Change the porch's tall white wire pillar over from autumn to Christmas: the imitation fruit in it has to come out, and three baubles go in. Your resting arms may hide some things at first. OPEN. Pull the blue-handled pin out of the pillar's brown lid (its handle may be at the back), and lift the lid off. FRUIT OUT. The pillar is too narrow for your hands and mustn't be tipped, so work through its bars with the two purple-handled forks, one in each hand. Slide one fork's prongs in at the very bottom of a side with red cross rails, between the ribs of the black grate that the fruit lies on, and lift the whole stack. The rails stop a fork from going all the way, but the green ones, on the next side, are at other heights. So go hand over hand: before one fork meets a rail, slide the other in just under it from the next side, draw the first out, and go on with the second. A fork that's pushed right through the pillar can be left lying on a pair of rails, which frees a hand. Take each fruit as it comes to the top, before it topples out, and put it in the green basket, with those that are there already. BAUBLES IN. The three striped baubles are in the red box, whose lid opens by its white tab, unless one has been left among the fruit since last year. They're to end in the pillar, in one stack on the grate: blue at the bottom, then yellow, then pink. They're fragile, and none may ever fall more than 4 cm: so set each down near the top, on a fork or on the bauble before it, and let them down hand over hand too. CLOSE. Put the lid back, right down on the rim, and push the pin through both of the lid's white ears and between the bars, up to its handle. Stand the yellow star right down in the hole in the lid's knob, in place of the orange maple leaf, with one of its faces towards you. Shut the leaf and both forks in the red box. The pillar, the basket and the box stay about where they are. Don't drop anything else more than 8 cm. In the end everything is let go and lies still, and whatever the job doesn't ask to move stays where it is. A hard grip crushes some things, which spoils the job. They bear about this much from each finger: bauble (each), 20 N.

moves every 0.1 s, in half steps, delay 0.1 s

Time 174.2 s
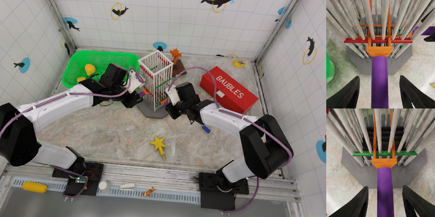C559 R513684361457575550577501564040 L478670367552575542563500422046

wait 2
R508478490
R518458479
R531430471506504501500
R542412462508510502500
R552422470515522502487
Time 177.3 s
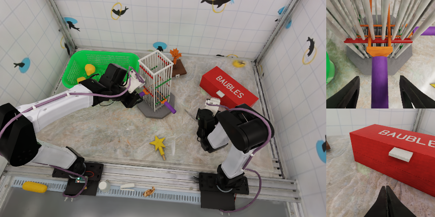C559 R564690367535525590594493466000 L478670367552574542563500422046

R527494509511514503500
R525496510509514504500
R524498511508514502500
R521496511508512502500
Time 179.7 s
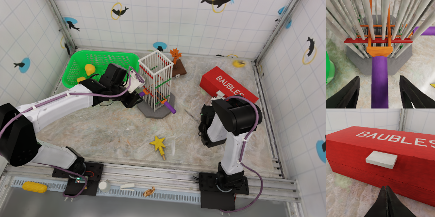C559 R573694374547521586588496453000 L478670367552574542563500422046

R511512552499492498500
R505496535496492498500
R502490518491492496500
R496490505485490498500
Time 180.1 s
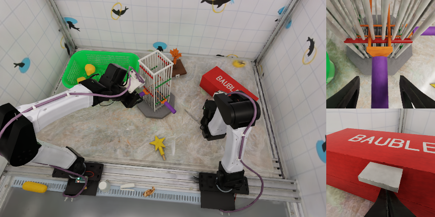C559 R577695380548521585587497451000 L478670367552574542563500422046

R493482504483488499500
R498476504479488504500
R499480503469488507500
R505468508467490511500
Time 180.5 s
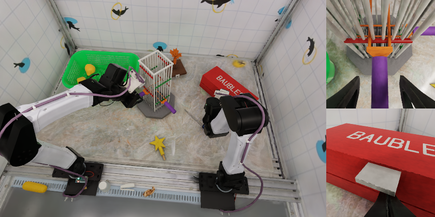C559 R578693380547529584588493453000 L478670367552574542563500422046

R509458514467490516500
R513454518468490517500
R516456518468492520500
R521460518468492520500
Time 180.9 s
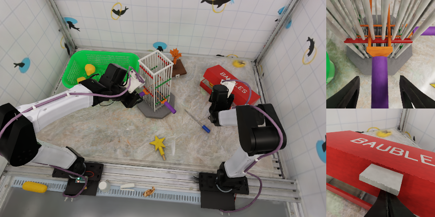C559 R582683384544540580589493454000 L478670367552574542563500422046

R523464518468492520500
R528468518468492520500
R528472518468490520500
R531480519468490520500
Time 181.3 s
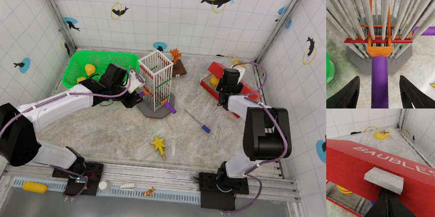C559 R589674390541552575589496454000 L478670367552574542563500422046

R530490521468490520500
R529504524465490520500
R529510524463490521500
R529516524462490519500
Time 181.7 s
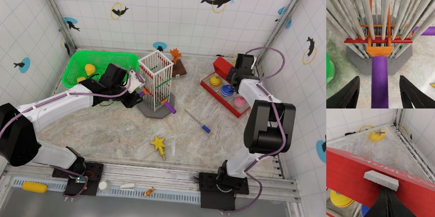C559 R597668396537563568588498453000 L478670367552574542563500422046

R529518524463490521500
R531518528467490519500
R529518527473490517500
R516516518478488514500
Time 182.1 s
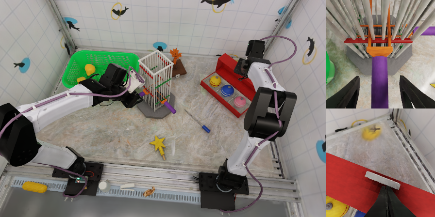C559 R606667403533575558588498452000 L478670367552574542563500422046

R509514514485488510500
R504512514490490506500
R506508517496490505500
R507506519498492504500
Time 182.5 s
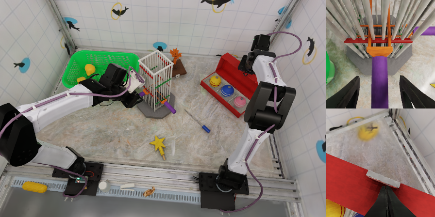C559 R610668406531579554588498453000 L478670367552574542563500422046

R501504513499492503500
R501504513499492503500
R501504513499492503500
R505504516501492502500
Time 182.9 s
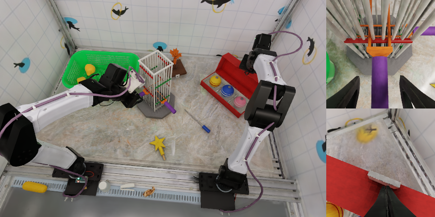C559 R612669408531579554588498452000 L478670367552574542563500422046

R507506515501494502500
R505506516502494503500
R502502515502492503500
R499500513502492503500
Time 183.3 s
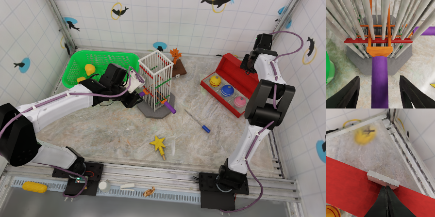C559 R614670409531579553588498452000 L478670367552574542563500422046

R495498510502492503500
R493498511501492502500
R492498510501492502500
R492500510501492502500
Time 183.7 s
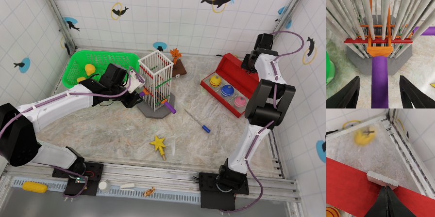C559 R615670410531579554588499452000 L478670367552574542563500422046

R493502507501492502500
R493502504
R497502502
R499500503
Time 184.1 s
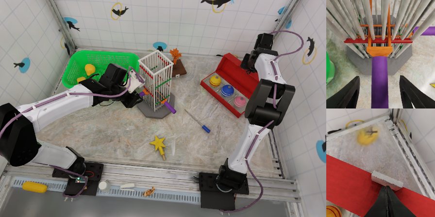C559 R614670411529579555589499454000 L478670367552574542563500422046

hold
hold
R494486483498504501500 L502500499500500500460
R488474465496506500500 L502500499500500500460
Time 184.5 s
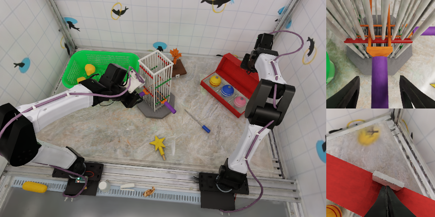C559 R614670411528579555589499455000 L478670367552574542563500422035

R477458444494512501520 L500500500500500500476
R462442425493516500520 L498502501500498500484
R444432415494522499540 L500502500500498500484
R429430417498526497540 L500502500500500500484
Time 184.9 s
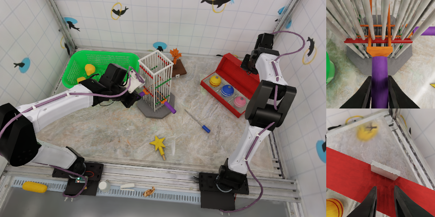C559 R612667406528580553588500453025 L478670367552574542563500422017

R434450428498524497538
R437490433497526499528
R444522434497528502516
R461524442497524502505
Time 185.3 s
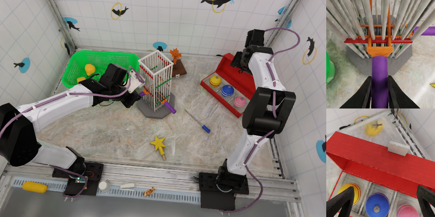C559 R600662400531580551585500448077 L478670367552574542563500422017

R463524452501522502500 L494484490495500503490
R466520460507522500500 L487466482488500507490
R476508465508520497500 L487466482488500507490
R472512466505516497500 L490454485492500505490
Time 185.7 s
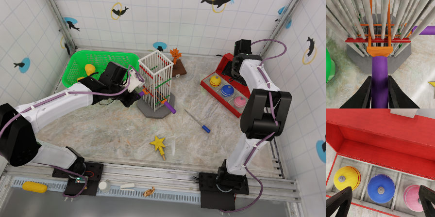C559 R592671394531584545582500442079 L477667366551576541563500422017

R472518463502512496500 L490454485493500504490
R474518459500510496500 L491456486493500504490
R485504469501508494500 L494442490
R498482482506508494500 L493440488
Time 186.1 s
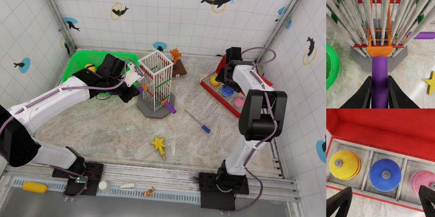C559 R586678390530586541581499441079 L477659366550577540563500422017

R506472487509510492500 L494450490
R508474486507508493500 L496462493496500500490
R507474484507508493500 L499476494496500500490
R505476482506508494500 L501478497497500499490
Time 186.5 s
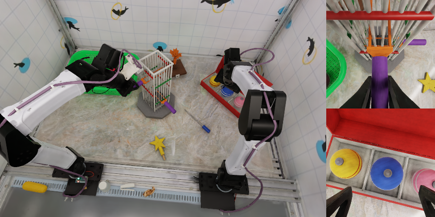C559 R586679390531586541580500440079 L477650366551575541563500422017

R505478485506506494500 L504478500
R502486492504504495500 L504480502499500498490
R501498494 L504484502
R501506497 L504488502497500499490
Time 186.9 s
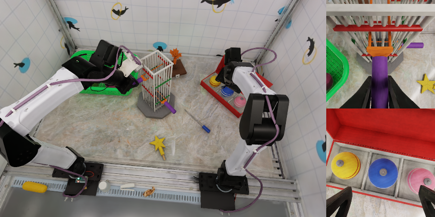C559 R586675388534583543579500438079 L477646367552574543563501422017

R500506500 L506488501
L507490503497500499490
L505496504
L505502504
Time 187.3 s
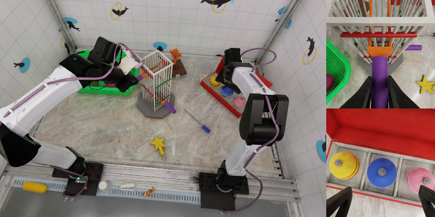C559 R587675388535583543578499438079 L477643367552573544563501422017

L506504506
L508504505
L506504506
L506504506
L506504506
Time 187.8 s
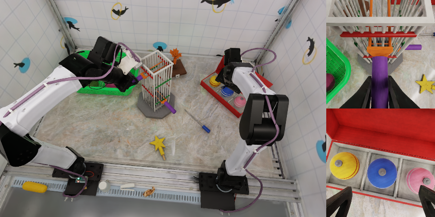C559 R587675388535583543578499438079 L477642367552573543563501422018

L506504501
L503504498
hold
hold
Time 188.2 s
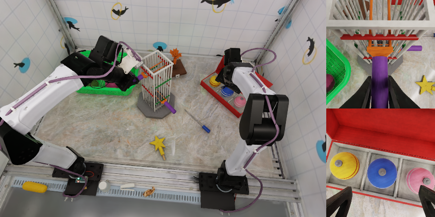C559 R587675388535583543578499438079 L478643367552574543563501423018

hold
R504528514496502505500
R509552525495506510500
R514572534491508513500
R514572541494508513500
R518552540500506512500
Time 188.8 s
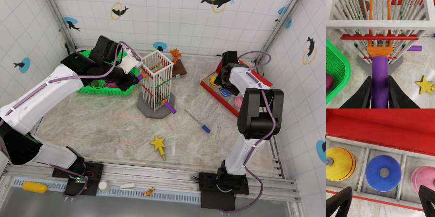C559 R587685390534586537577497437079 L478643367552574543563501423018

R518538540505504508500
R515530535508502505500
R511530533508502505500
R510534524505502504500
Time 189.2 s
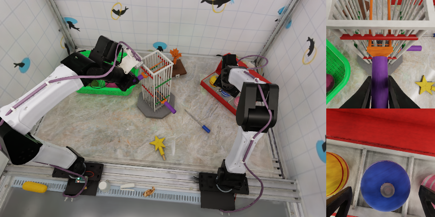C559 R589692393533587536576498435079 L478643367552574543563500422018

R511540517
R510536505498502504500
R505530497494502506500
R503524493494500506500
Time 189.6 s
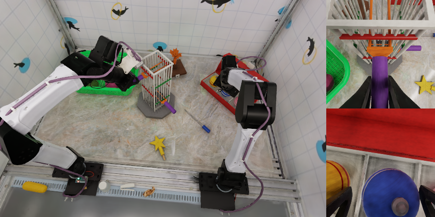C559 R590695396534586538576499435079 L478643367552574543563500422018

R503522493494500506500
R503520493494500506495
R503522493494500506495
R503520493494500506495
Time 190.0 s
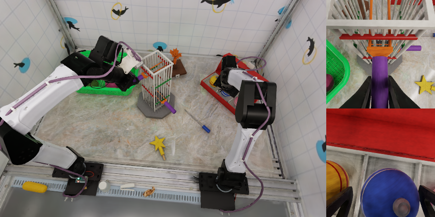C559 R590696396533586538576499435076 L478643367552574543563500422018

R500518493495500503495
R500512496497500502495
R496506498497500502495
R496504498
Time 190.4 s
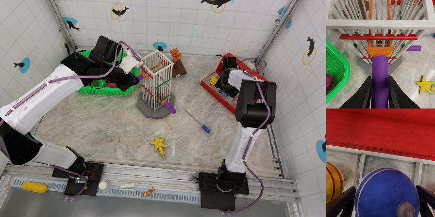C559 R591698395532588536575499434069 L478643367552574543563500422018

R498502497
hold
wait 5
R498482489494500501500
R496464479489500502500
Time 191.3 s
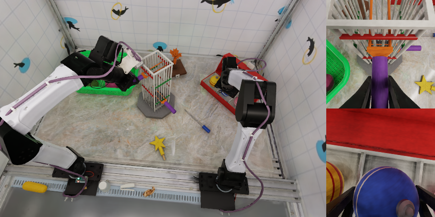C559 R591698395532588536575499434068 L478643367552574543563500422018

R499438491496500500500
R502414511508500497500
R504420518514500496500
R506436513514500496500
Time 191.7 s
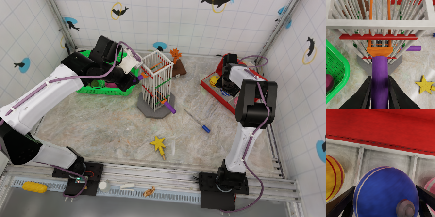C559 R590694394530590531576497435068 L478643367552574543563500422018

R504448507512500497500
R504448507512500497500
R505446511514500496500
R506446510514500496500
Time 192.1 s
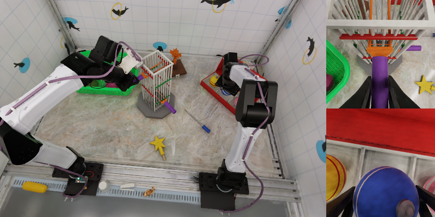C559 R590693393530591530576497435068 L478643367552574543563500422018

R506450513514500496500
R506460510511500495500
R505478508507500496500
R505496504
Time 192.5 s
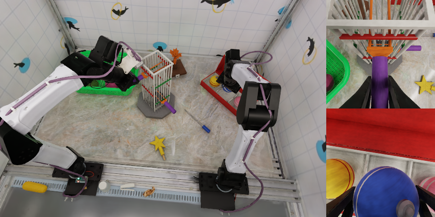C559 R590687394530589535576500435068 L478643367552574543563500422018

R504502502
R504502502
R504502502
R504502502
R504502502
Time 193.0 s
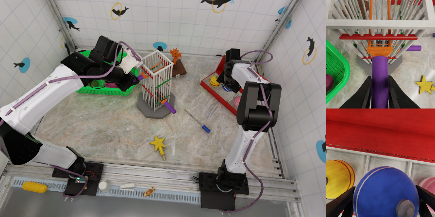C559 R590687395531588535576500435068 L478643367552574543563500422018

R502502503
R502504503
R501504502
R499504503
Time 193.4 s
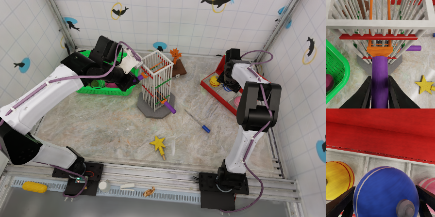C559 R591686395532588536575500434068 L478643367552574543563500422018

R500506500
R499506498
R499506498
R488494496501494502500
R476484496504486502500
R467474492504482502500
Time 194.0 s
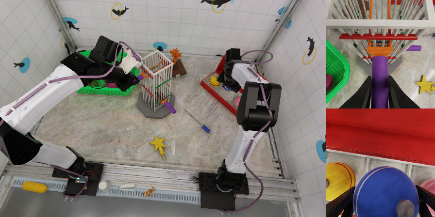C559 R591686395532588536576500435068 L478643367552574543563500422018

R463464490507480503500
R456456490509478506500
R450458489509476506500
R450462489507476507500
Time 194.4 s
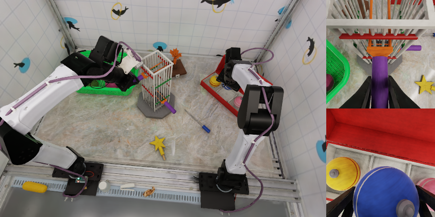C559 R588681394530586541580500441068 L478643367552574543563500422018

R449466487507476507500
R449468487505478508500
R448468485505478508500
R449466487506476510500
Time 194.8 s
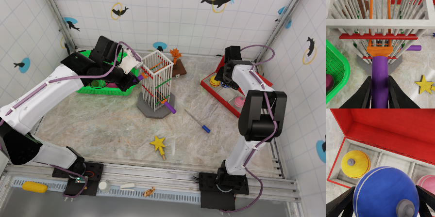C559 R584676393526584547585502448068 L478643367552574543563500422018

R449466482505476508500
R445464480505474508500
R442462480504472510500
R431454473504466510500
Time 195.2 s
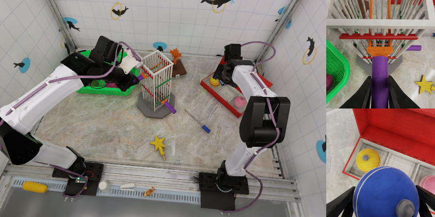C559 R579669392521582553590505456068 L478643367552574543563500422018

R423448468504460510500
R407432457506452510500
R396420452506448510500
R390414449508444509500
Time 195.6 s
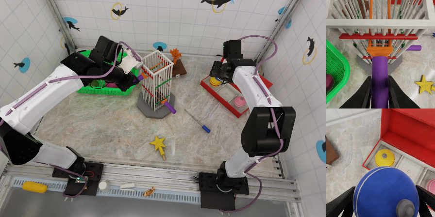C559 R570658389512578561596508472068 L478643367552574543563500422018

R388410450508442509500
R390400456511442510500
R391390458516442511500
R390390456518442510500
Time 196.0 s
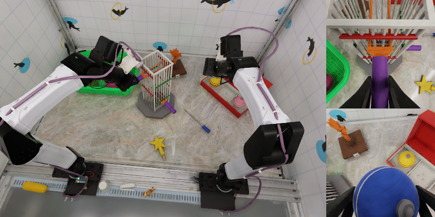C559 R556645384495574567599510497068 L478643367552574543563500422018

R389392454518442510500
R390398456518440510500
R391402458518440510500
R395410457518442510500
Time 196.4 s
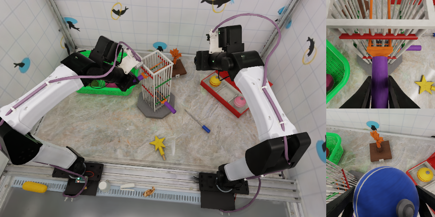C559 R544631381478567571597510520068 L478643367552574543563500422018

R396412459520444509500
R401426463520446509500
R403438466517446508500
R404456471517444508500
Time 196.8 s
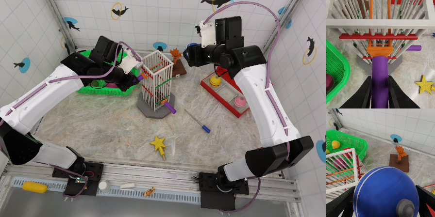C559 R529617377458557571589508546068 L478643367552574543563500422018

R401466475517442508500
R421480483513454509500
R425486493515456509500
R430488497518456510500
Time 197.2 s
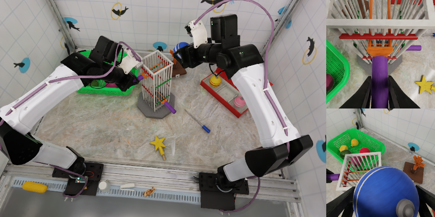C559 R520614374445553564578505563068 L478643367552574543563500422018

R428494498518456510500
R441504497513464509500
R448514497507470507500
R456516497504474507500
